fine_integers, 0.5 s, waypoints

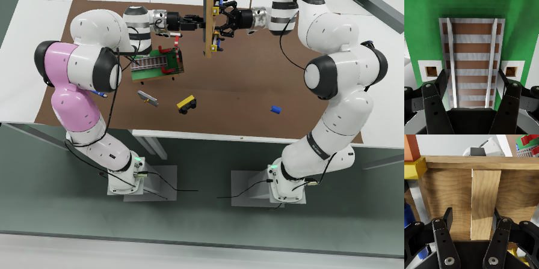R 547 4 285, -18 98 6, -49 -3 -87, 57. L 541 32 278, -5 -100 6, 86 -7 -50, 67. Camera -195 18 1042, 30 1 -95, 5 -100 1
54692,353,28542,-15109,2469,5499,5747,54066,3207,27808,9221,15211,-16594,6673

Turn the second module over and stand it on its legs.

54780,-498,28056,-15134,2533,5652,5843,54492,3438,28354,9170,15108,-16509,2632
